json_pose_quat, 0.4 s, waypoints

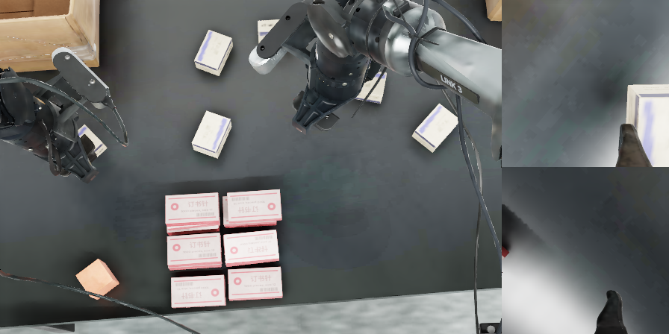R 318 -84 102, 1 -1 -100, 75 -66 2, 54. L 289 247 63, 12 -11 -99, -74 -67 -1, 36. Camera -3 -1 853, 31 3 -95, -3 -100 -4
{"right": {"position": [0.318, -0.084, 0.102], "rotation": [0.008, 0.911, 0.412, 0.003], "gripper": 0.054}, "left": {"position": [0.289, 0.247, 0.063], "rotation": [0.026, 0.912, -0.403, 0.078], "gripper": 0.036}}

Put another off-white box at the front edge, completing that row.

{"right": {"position": [0.380, -0.139, 0.115], "rotation": [0.004, 0.790, 0.613, 0.006]}, "left": {"position": [0.289, 0.246, 0.075], "rotation": [0.031, 0.914, -0.399, 0.072], "gripper": 0.029}}
